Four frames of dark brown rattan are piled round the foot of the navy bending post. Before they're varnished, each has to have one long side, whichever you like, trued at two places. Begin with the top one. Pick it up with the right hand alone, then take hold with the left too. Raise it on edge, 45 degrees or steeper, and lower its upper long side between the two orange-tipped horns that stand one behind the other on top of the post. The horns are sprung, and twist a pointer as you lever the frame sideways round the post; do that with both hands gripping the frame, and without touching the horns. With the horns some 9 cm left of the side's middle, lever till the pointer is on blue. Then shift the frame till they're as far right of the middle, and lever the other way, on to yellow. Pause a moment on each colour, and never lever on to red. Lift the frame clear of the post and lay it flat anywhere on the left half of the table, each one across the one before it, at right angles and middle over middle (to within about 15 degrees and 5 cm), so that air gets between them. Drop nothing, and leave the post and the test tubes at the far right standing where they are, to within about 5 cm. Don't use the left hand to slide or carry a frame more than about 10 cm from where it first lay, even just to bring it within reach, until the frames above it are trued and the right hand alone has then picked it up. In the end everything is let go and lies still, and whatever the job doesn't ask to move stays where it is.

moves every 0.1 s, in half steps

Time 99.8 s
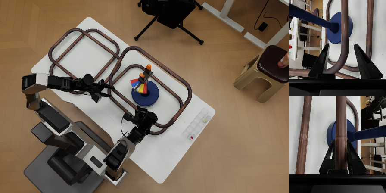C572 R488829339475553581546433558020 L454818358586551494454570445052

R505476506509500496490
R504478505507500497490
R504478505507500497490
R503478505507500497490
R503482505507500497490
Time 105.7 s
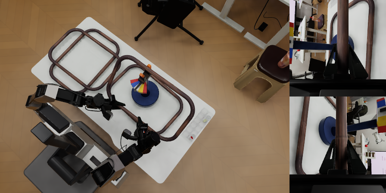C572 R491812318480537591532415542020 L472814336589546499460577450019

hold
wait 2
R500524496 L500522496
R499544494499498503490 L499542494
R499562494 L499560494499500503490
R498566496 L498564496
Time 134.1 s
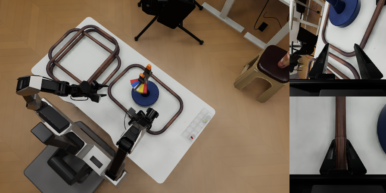C572 R478859334447570548567500574019 L446818361580556521472566430052

L527500487509520505500
L521500492506514504500
L521500492508514503500
L519500493508514503500
L517502494506512504500
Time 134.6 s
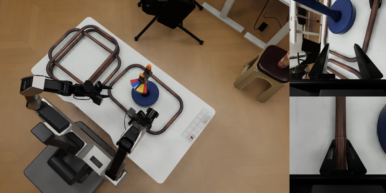C572 R478859334447570548567500574019 L451817358581557514461569439052

L512502497504508505500
L512502497504508503500
L513502494505510502500
L514502496506510504500
L510504498504506503500
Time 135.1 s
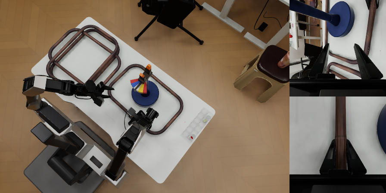C572 R478859334447570548567500574019 L453816357581558510455571445052

L506504499
R499504498 L503504501
R499504498 L500504500
L500504500
L501504502
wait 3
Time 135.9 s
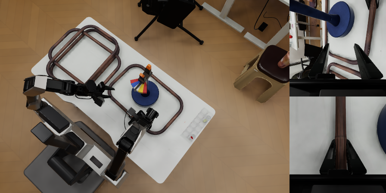C572 R478859334447570548567500574019 L454817357580559510455571446052

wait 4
R499496498505500496490
R498490496511500490490
R499480498518500483490
R499472498524500480490
R503464501527498478490
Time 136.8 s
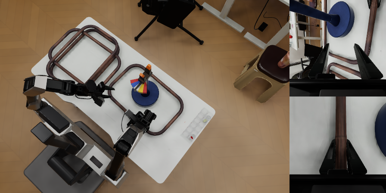C572 R477858333455571554567487573019 L454817357580559510455571446052

R508458507531498477490
R514450516535496475490
R516444519536496474490
R518438520537496476490
R520432519535494477490
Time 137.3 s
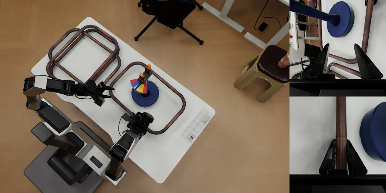C572 R480852334467567567561461569020 L454817357580559510455571446052

R522424518532494478490
R525418519533494480490
R528408522532494478490
R529402524532494478490
R528400522531494481490
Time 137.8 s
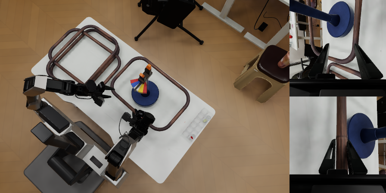C572 R485840337474560576553444563021 L454817357580559510455571446052

R526404519531494481490
R523416516527494483490
R518424514524494486490
R511444508518496491490
R505456506514496493490
